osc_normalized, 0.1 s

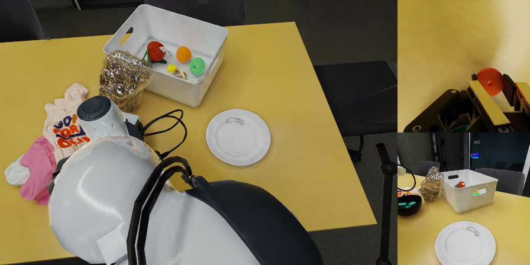R 312 139 55, 0 -1 -100, -35 94 -1, 35. Camera -7 -8 820, 47 -9 -88, -19 -98 0

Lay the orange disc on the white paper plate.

[0.000, 0.000, 0.000, 0.000, 0.000, 0.000, 1.00]
